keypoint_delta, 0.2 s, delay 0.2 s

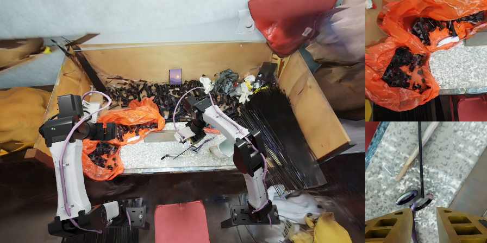R 41 868 411, -25 95 -17, -57 0 82, 20. L -315 662 351, -2 89 46, 100 2 1, 94. Camera 972, 0 86 51, 100 0 0

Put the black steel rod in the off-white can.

R500503499503498492497499499 L500500500
